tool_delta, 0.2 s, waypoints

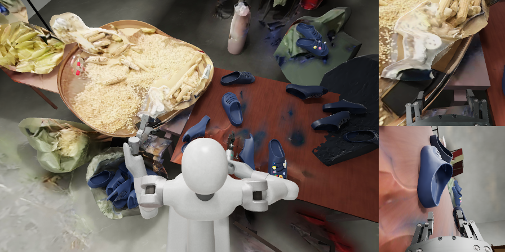R 272 1290 608, 21 14 97, 26 -96 9, 38. L -260 1187 624, 24 58 78, 95 0 -30, 70. Camera 1390, -1 88 47, 100 2 0

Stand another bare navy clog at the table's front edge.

R501485451500517488499
